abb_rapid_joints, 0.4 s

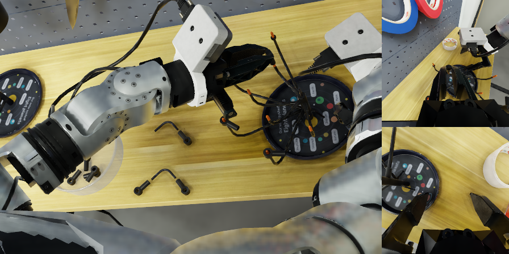R joints -44 -19 17 56 -3 24 28, 332 -162 16, 42 24 -87, 59 -80 7, 82. L joints -39 20 -41 23 -23 12 -15, 332 -41 115, 54 -70 -46, -79 -61 0, 10. Camera -15 -215 697, 37 37 -85, 15 -93 -33
T_ROB_R: MoveAbsJ [-44.4,-18.5,17.1,55.8,-2.8,23.8,28.5], vmax, fine, tool0;
T_ROB_R: g_MoveTo 81.7;
T_ROB_L: MoveAbsJ [-38.8,20.2,-40.9,23.2,-22.7,12.0,-15.0], vmax, fine, tool0;
T_ROB_L: g_MoveTo 9.8;

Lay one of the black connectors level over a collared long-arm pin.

T_ROB_R: MoveAbsJ [-44.2,-18.5,17.1,55.5,-2.9,24.9,28.1], vmax, fine, tool0;
T_ROB_R: g_MoveTo 81.8;
T_ROB_L: MoveAbsJ [-38.9,18.8,-41.6,28.0,-21.4,8.6,-15.5], vmax, fine, tool0;
T_ROB_L: g_MoveTo 3.5;
